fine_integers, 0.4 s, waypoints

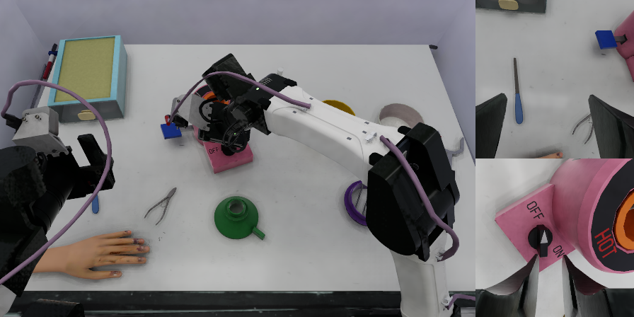R 391 32 94, 32 40 -86, 95 -11 30, 21. L 280 291 176, 91 2 -42, 9 -98 15, 83. Camera -35 16 727, 51 -1 -86, -1 -100 1
39099,3186,9367,-21403,-20424,-8160,2074,27973,29148,17601,25719,2426,16495,8349

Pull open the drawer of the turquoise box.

37771,2402,11131,-21596,-20402,-7747,2198,33071,31715,15988,26289,2233,16726,7522
